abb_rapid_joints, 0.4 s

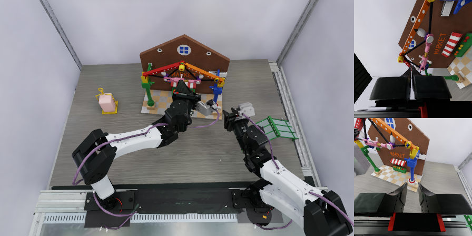R joints 26 50 16 35 11 -1, 312 -193 198, 97 25 0, 25 -97 1, 30. L joints -56 98 63 36 -40 90, 384 -3 293, 97 -26 2, 1 -2 -100, 0. Camera -162 7 966, 50 1 -87, -1 -100 -2
T_ROB_R: MoveAbsJ [25.5,49.7,16.2,34.5,11.3,-0.9], vmax, fine, tool0;
T_ROB_R: g_MoveTo 30.2;
T_ROB_L: MoveAbsJ [-55.9,97.7,62.9,36.5,-40.1,90.3], vmax, fine, tool0;
T_ROB_L: g_MoveTo 0.0;

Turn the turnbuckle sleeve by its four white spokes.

T_ROB_R: g_MoveTo 29.9;
T_ROB_L: MoveAbsJ [-53.7,99.7,63.6,36.7,-37.5,90.9], vmax, fine, tool0;
